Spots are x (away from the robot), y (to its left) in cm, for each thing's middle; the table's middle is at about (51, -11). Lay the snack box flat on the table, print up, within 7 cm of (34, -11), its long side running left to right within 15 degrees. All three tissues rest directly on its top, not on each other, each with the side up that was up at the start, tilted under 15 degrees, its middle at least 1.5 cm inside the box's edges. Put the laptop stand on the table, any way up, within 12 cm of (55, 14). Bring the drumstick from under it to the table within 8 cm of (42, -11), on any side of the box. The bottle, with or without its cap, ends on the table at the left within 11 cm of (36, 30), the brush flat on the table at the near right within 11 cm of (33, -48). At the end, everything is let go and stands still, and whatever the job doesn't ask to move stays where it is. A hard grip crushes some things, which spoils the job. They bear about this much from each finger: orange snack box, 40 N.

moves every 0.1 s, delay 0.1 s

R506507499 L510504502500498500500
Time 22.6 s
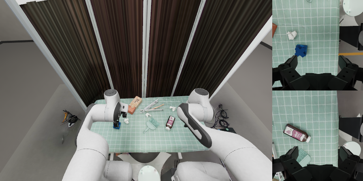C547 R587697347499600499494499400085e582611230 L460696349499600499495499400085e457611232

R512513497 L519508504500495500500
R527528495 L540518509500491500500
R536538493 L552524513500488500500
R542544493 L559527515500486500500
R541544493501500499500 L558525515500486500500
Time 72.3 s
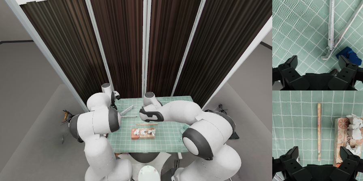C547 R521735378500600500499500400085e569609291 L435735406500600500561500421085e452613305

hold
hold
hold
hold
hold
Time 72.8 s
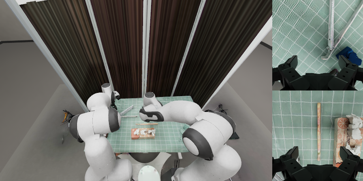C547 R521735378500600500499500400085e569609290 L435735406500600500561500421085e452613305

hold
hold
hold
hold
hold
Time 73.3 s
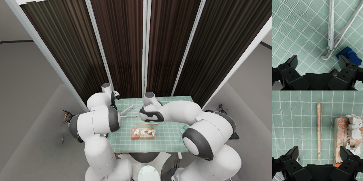C547 R521735378500600500499500400085e569609290 L435735406500600500561500421085e452613305

hold
hold
hold
hold
hold
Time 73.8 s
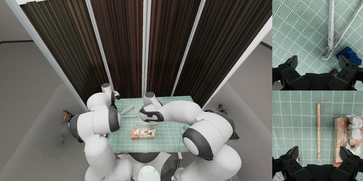C547 R521735378500600500499500400085e569609290 L435735406500600500561500421085e452613305

done
